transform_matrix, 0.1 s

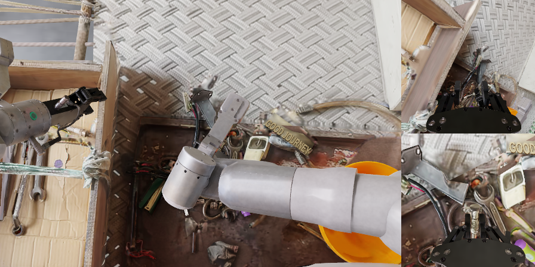R 394 19 48, 42 -22 -88, -50 -87 -2, 13. L 433 248 224, 48 -40 -78, 39 -71 59, 32. Camera 131 53 988, 31 0 -95, 1 -100 0
right matrix: 0.757 -0.501 0.420 0.394 -0.450 -0.865 -0.222 0.019 0.474 -0.021 -0.880 0.048; gripper: 0.013
left matrix: 0.788 0.387 0.479 0.433 0.587 -0.705 -0.397 0.248 0.184 0.594 -0.783 0.224; gripper: 0.032

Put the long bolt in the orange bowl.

right matrix: 0.753 -0.460 0.470 0.400 -0.418 -0.887 -0.197 0.016 0.507 -0.048 -0.860 0.070; gripper: 0.000
left matrix: 0.834 0.328 0.443 0.430 0.524 -0.720 -0.454 0.227 0.170 0.611 -0.773 0.226; gripper: 0.033
